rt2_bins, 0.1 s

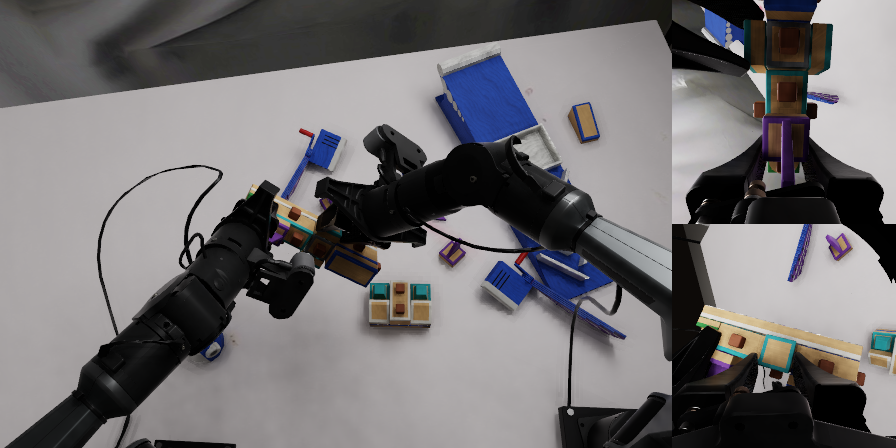R 277 39 228, 15 70 -69, -17 -67 -72, 34. L 297 132 239, 74 -22 -64, -43 58 -69, 31. Camera -4 -1 843, 42 6 -91, -8 -99 -10

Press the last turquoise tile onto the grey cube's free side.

0 131 129 129 126 123 132 184 129 132 128 127 129 132 255
